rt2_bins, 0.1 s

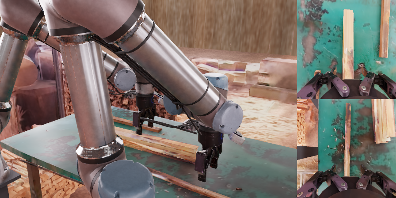R 362 -350 73, 0 0 -100, 100 -1 0, 88. L 517 -3 81, 0 0 -100, 100 5 0, 88. Camera -405 -634 570, 79 53 -30, 55 -83 0

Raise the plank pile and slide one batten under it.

0 128 128 124 128 128 128 94 128 127 124 128 128 128 0
